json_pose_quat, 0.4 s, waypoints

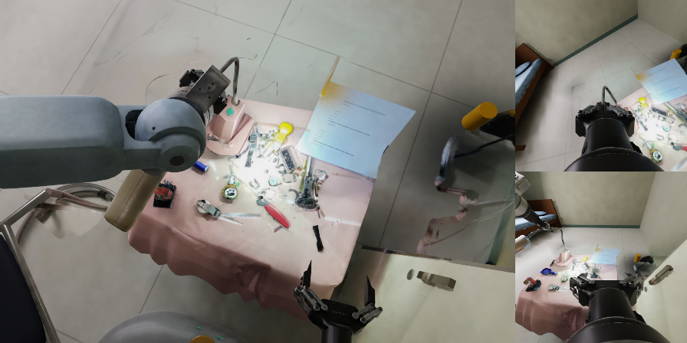R 427 -200 234, 82 14 -55, 15 -99 -2, 104. L 687 163 264, 69 17 -70, -21 -88 -42, 10. Camera 357 -67 949, 25 10 -96, 38 -93 0
{"right": {"position": [0.427, -0.200, 0.234], "rotation": [0.045, -0.878, -0.059, -0.473], "gripper": 0.104}, "left": {"position": [0.687, 0.163, 0.264], "rotation": [0.164, -0.905, 0.179, -0.349], "gripper": 0.010}}

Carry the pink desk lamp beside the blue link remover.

{"left": {"position": [0.699, 0.198, 0.263], "rotation": [0.168, -0.912, 0.133, -0.349], "gripper": 0.000}}
